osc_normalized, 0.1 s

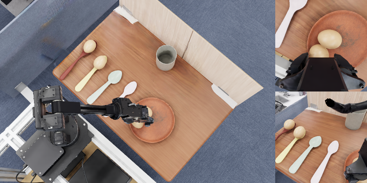R 184 -155 49, 0 -2 -100, 57 -82 2, 50. Camera 51 -298 1210, 17 18 -97, 67 -74 -2

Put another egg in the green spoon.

[-0.001, -0.001, -0.006, 0.000, 0.000, 0.000, -1.00]
